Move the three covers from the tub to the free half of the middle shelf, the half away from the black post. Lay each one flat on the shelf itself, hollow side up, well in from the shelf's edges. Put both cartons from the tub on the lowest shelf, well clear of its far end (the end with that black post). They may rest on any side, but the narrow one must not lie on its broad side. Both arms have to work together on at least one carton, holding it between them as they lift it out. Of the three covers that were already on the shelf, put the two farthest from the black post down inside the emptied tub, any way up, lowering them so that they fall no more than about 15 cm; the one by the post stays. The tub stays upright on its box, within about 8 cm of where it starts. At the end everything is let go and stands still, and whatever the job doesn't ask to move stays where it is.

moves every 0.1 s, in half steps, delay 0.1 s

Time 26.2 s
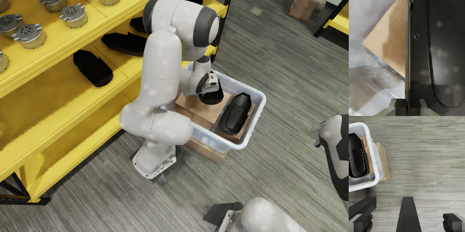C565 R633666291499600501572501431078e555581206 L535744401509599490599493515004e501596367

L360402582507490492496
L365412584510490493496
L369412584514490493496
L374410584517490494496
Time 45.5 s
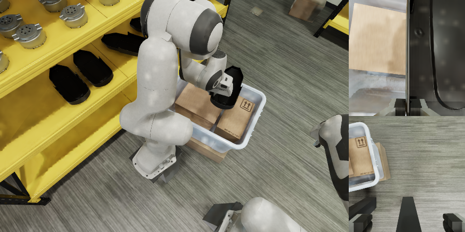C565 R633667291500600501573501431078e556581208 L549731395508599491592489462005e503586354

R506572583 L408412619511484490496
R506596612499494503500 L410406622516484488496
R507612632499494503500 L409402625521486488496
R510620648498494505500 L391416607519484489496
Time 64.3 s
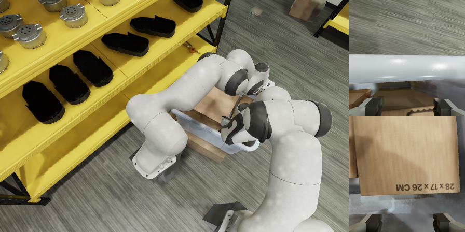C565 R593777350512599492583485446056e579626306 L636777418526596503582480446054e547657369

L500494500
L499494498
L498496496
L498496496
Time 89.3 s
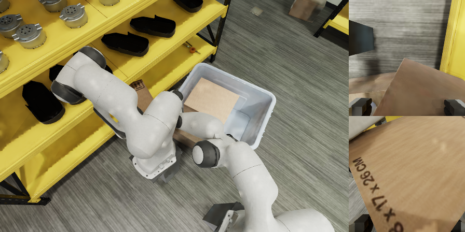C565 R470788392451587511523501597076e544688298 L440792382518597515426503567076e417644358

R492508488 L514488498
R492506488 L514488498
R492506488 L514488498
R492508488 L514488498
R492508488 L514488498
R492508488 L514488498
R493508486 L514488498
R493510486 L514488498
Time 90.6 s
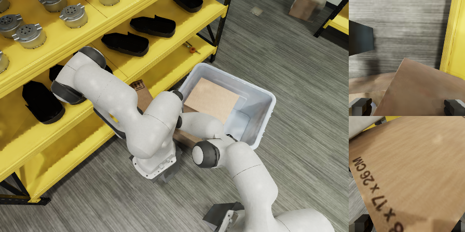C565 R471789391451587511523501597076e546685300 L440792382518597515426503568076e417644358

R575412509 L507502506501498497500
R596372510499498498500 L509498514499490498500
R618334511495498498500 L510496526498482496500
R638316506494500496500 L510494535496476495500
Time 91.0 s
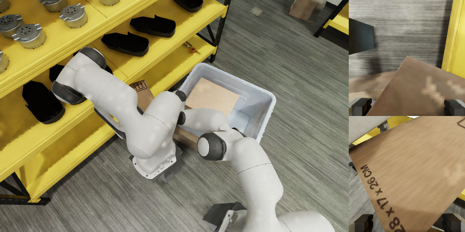C565 R477781393451586512524500597076e552674305 L443792383520597516426504568076e417645359

R651310497491504495500 L511494548496466495500
R659314485489508492500 L513498556493460494500
R665326471484516490500 L514502567493454494500
R667336461481524487500 L513506574493450494500
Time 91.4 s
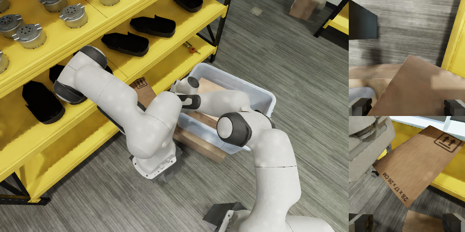C565 R493758397451587510526504596076e565650310 L448791390521596518418508557076e418645361

R682364441467544482500 L513510578495448494500
R697390425457560478500 L513512578495448494500
R707410418456578472500 L511512579497448495500
R709418419458588467500 L508514578500448496500
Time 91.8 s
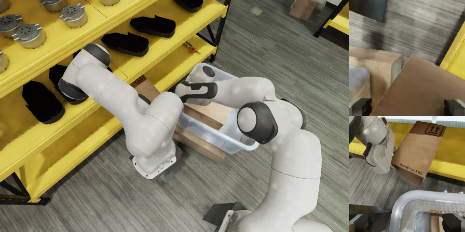C565 R514743392457590504548519586076e574628306 L453791401522595521408513538076e421647364

R705420423469596466500 L506512579503450496500
R696420427475600465500 L504514580505452496500
R685444433485604472500 L503514581506458495500
R675470435493608477500 L501514581508462494500
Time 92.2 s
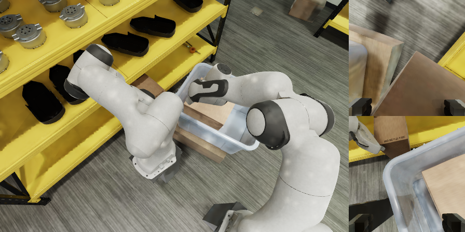C565 R537736386473596505583521551076e574614300 L457791412521593529403516521076e422652366

R662528435498608486500 L499512582511468495500
R651576431497606495500 L496512581511474495500
R640606436495604504500 L493514583514480496500
R634620446494600512500 L491514584514484498500
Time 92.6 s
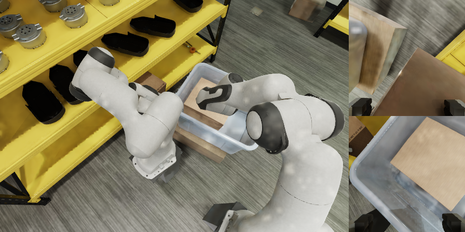C565 R556748377481597514598520497076e576613299 L460791425522590537403518514076e423658367

R621606461493590519500 L490518582517488499500
R606586472493582523500 L489522580518492500500
R589554487495568522500 L489528571517494503500e512556507
R574530498498556519500 L488534563513496505500e516556510
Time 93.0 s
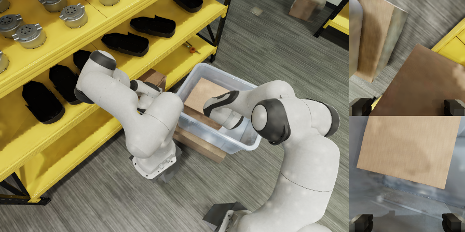C565 R567763371477596516589527464076e583622304 L461792435523587544403518514076e423663368

R555504505501540511500 L487536553511494504500
R541490507503526505500 L489534547509494505500
R534480506503518501500 L488524536506494504500
R531478505504514498500 L488518526504494505500
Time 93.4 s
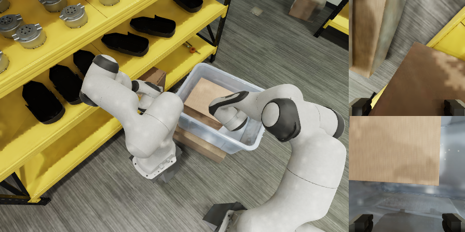C565 R569767371473595518583532454076e591626305 L461796440522585548403517515076e425669369

R534478502503512496500 L486512518502496504500
R538480500503512496500 L484510512
R534482497501508497500 L484510512
R526484494 L483510510
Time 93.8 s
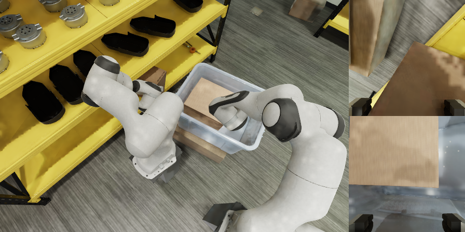C565 R572766373475595520581532451076e591626304 L461796441522585548402516515076e425670369

R514484493 L485510510
R502486490 L487510506
R495490489 L489510501
R493494490 L493510499
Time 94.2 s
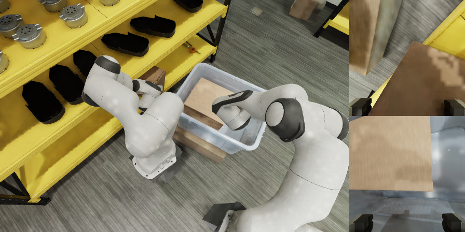C565 R574764372476595521580532449076e592625304 L460796443521585549402515514076e426670369

R495498494 L494508496
L494508496
L494508496
R499504503 L494508496
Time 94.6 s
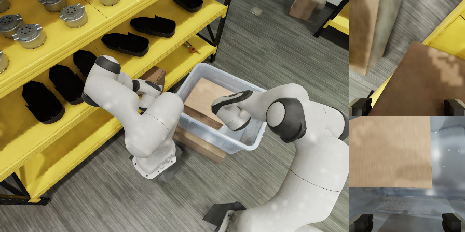C565 R573764371476595520581531450076e592624303 L460796443520585549402515514076e426670369

R499504503 L494508496
R499504503 L496508495
R499504503 L496508495
R501504502 L496508495
R501504502 L496508495
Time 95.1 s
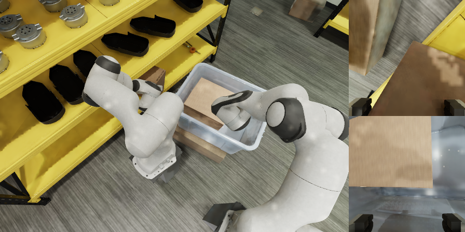C565 R573764371475595520581531450076e592624303 L460797443520585549402515514076e426670369

R504504503 L496508495
R504504503 L496508495
R504504503 L504496489499500498500
R502502504 L512482483498502496500
R499502503 L525482464495508489500
R499502503 L536480445490512483500
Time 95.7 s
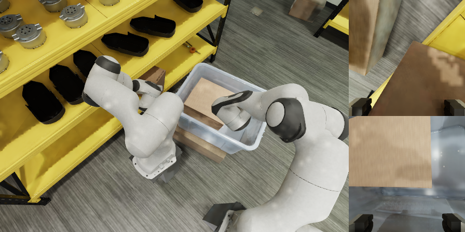C565 R574764371476595520581531450076e592624303 L460797443521585549402516514076e425671369

R500502504 L550488423486518476500
R500502504 L557492409484522470500
R500502504 L558508404483532484500
L558522406485538496500
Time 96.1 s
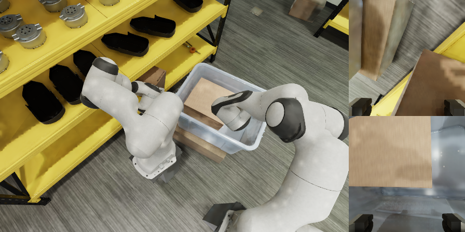C565 R573764371476595520581531450076e592624303 L467800435533585541406527520076e425671368

L560540403485548511500
L566554400485558520500
L561564396485568529500
L552568396485574534500
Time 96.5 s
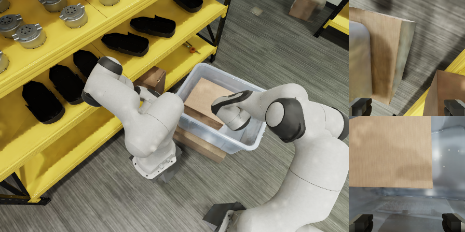C565 R573764372476595520581531450076e592624303 L475810420535590526412522542076e430672373

L530560409490578536500
L512552422494582538500
L494540441497582537500
L484530452499584536500
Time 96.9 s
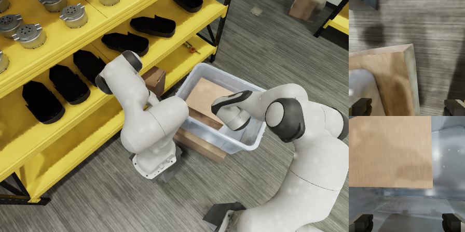C565 R573764372476595520581531450076e592624304 L479821407524597509433510573076e447673385

L478516473503584534500
L475506485505586533500
L476490509506586532500
L475478527506586532500
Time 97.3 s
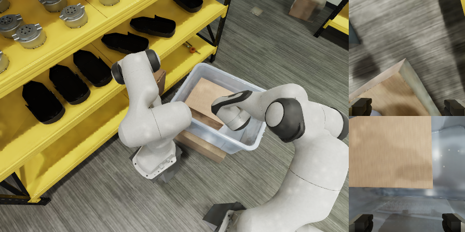C565 R573764372476595520581531450076e592624304 L477825405510599504470500595076e464674392

L477458559511584532500
L481438586513582532500
L490418611516572530500
L498406627519564526500
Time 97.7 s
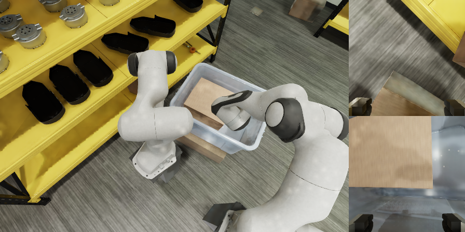C565 R573764372476595520581531450076e592624304 L475822417496599511514490598076e481672395

L517402629519550522500
L529404623519542517500
L528412611518530514500
L521418601517522512500
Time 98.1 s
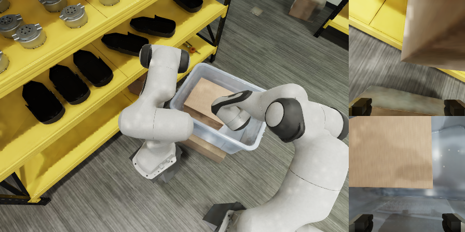C565 R573764372476595520581531450076e592624304 L482810441491596527541479589076e494666396

L487432581513512514500
L460446565510506515500
L437464541503498516500
L425476524501494515500
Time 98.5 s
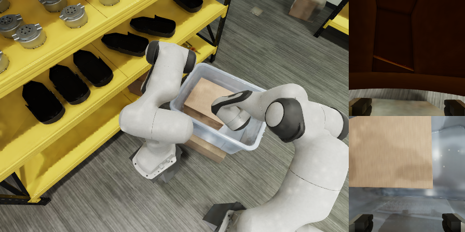C565 R573764372476595520581531450076e592624304 L481804452488593534548476584076e498664396

L421484520500492513500
L417490521503490512500
L421494520505490511500
L424496518504490509500
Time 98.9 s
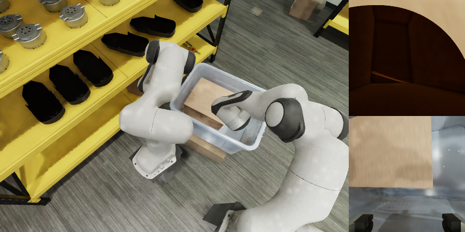C565 R573764372476595520581531450076e592624304 L472803457483592536549477584076e498665396

L440496509503490505500
L454496502502490504500
L463494497499490503500
L468494493499490503500
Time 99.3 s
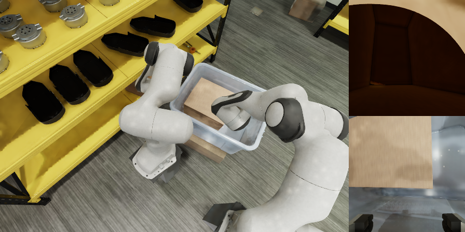C565 R573764372476595520581531450076e592624304 L469803458481591537549476584076e497667396

L470492492499490503500
L470492492499490503500
L473492490499492503500
L480494490
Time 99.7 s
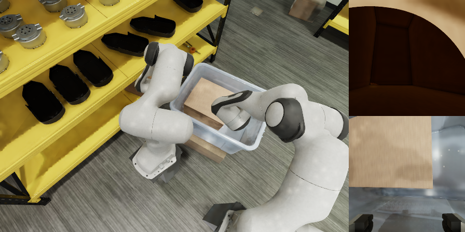C565 R573764372476595520581531450076e592624304 L467803458480591537547476585076e496667396

L489496490
L496496491
L500496491
L501496493
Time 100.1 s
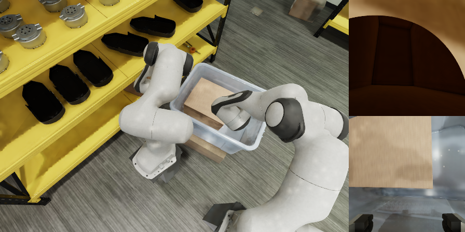C565 R573764372476595520581531450076e592624304 L465803458478591536546477586076e496667396

L505494496
L504494500
L505492502
L505492502
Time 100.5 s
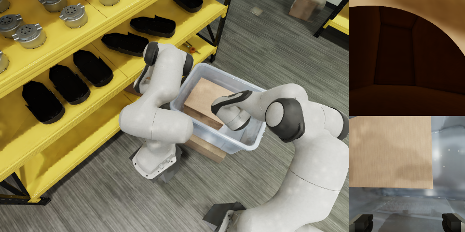C565 R573764372476595520581531450076e592624304 L465803457478591536546477586076e496667396

L505492502
L504494500
L506496499
L505498497
L505500497
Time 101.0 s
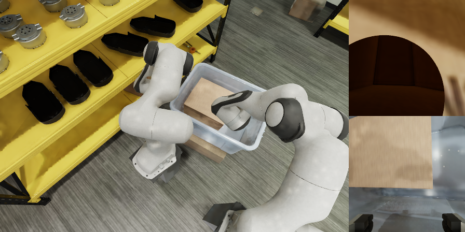C565 R573764372476595520581531450076e592624304 L465802457478591536546477586076e496666396

L504502498
hold
hold
hold
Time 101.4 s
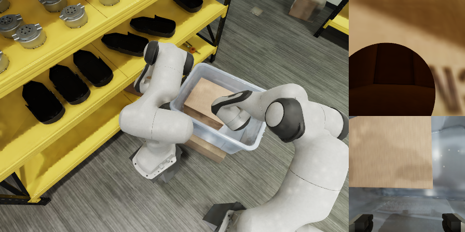C565 R573764372476595520581531450076e592624304 L465802457479591536546477586076e497666396

hold
R501502497500500500460 L507492481500500500460
R501506497498498501460 L512484461500500500460
R501508497496498500460 L534478435496498497460
R501510497496498500461 L552474418494498496462
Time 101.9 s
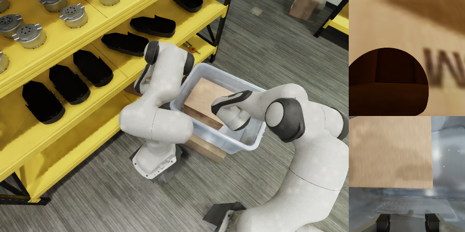C565 R573764372476595520581531450016e592624304 L467801453479591536547477585016e498664396

R501512497496498500483 L573464397488498494484
R500512500 L587456384485498496500
R501512502 L570416387487496500500
R501514502 L551378398488494503500
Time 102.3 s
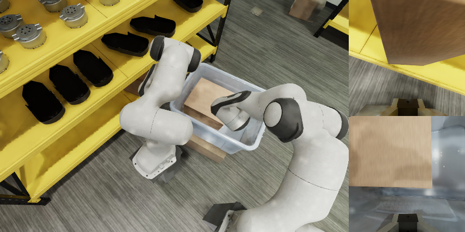C565 R573765371476595519582530451000e591625304 L478798438481594530547482586000e506655394

R501516502 L525344413492494506500
R501516502 L507322421494496507500
R501518502496500500500 L519320438496508506500
R502518504 L540328448498520505500
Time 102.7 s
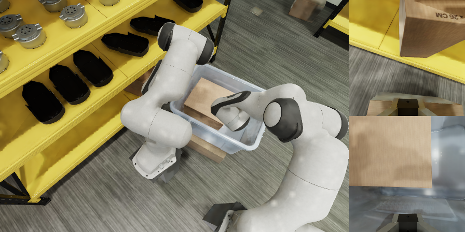C565 R573765371476595519582530451000e591625304 L483777427479594527548486586000e514635388

R500518504 L586360475498538501500
R501516506 L623390497497550499500
R501516506 L647416517497558499500
R502516508 L656430530496564500500
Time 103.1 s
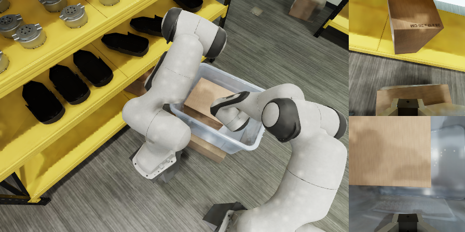C565 R573766371477596518582529451000e590625304 L499758423486594530566486574000e519616378

R502516508 L656438539496566502500
R502516508 L653442547497568504500
R501516506 L654452553498568505500
R500512504 L656464559496568506500
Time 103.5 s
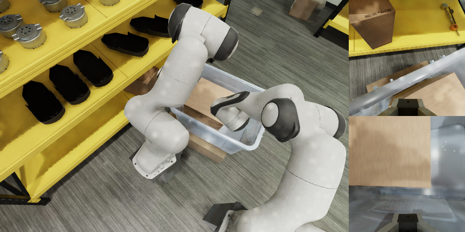C565 R574767371477596518582529450000e590626305 L524749426497595531587488547000e524608369

R499508503 L663494549494568510500
R498504501 L667520540490568511500
L667542536488564512500
R498500501499500503500 L667556536488562512500
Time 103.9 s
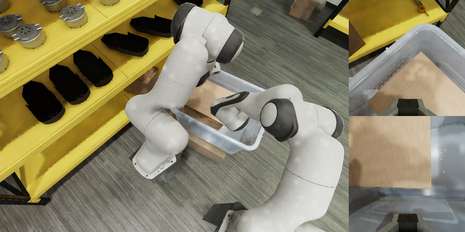C565 R573768371476596517582529450000e590627305 L549747428503597525599493514000e527607366

R499500498 L665570541492560511500
L664580548493558508500e542604551
R501498497 L663586551495556503500
R502498495499500503500 L666588552496554500500
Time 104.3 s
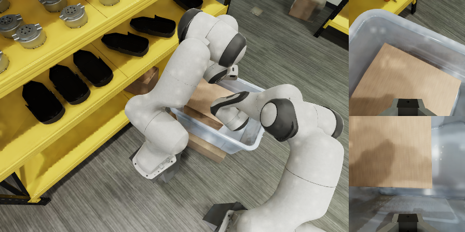C565 R573768371476596517581529450000e590627305 L575753427505598518598498483000e531614368

R502496495 L668586551496550495500
R503496496500500504500 L670580550498548492500
R504504503504502505500 L664580547501544488500
R503512507506502504500 L656580546502538486500
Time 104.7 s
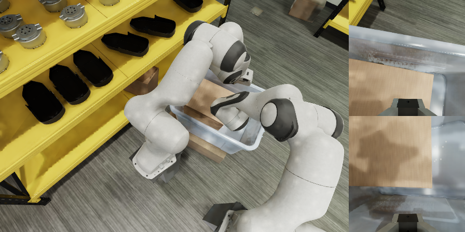C565 R573768371476596517581530450000e591628305 L600761428512598512590494457000e536628373

R501542506508502503500 L607598544502524490500
R501572506507500501500 L562616546501514493500
R499582503506500499500 L520616546503504496500
R498582501506500499500 L499608545
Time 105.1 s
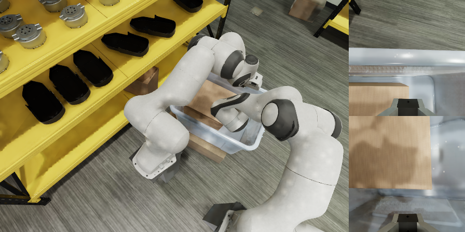C565 R574775371475595518580530448000e592633307 L614773428517598509585490448000e539643376

R500556504507498501500 L495574542
R499528507507498501500 L499544540
R501506511507498501500 L503522539
R502494513507498501500 L502512537
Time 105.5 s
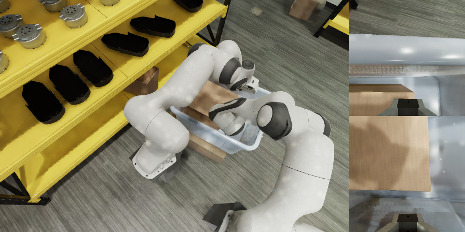C565 R573783370476595518580530448000e593641308 L613781429517598509585490448000e539651377

R500490509507498501500 L500510533
R501492506507498501500 L498514528
R501494502 L500512520
R503498496 L502508510
